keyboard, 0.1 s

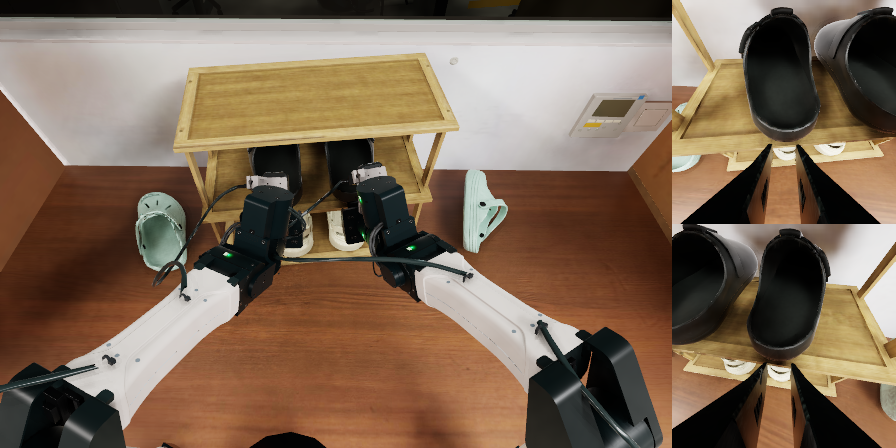R 44 567 463, -21 50 84, 97 -1 25, 24. L -110 567 446, -1 50 86, 100 0 1, 23. Camera 786, 0 80 59, 100 0 0

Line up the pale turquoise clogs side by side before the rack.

R> d8 r1 s9 k1 j1 z18 L> a4 f1 s10 z19
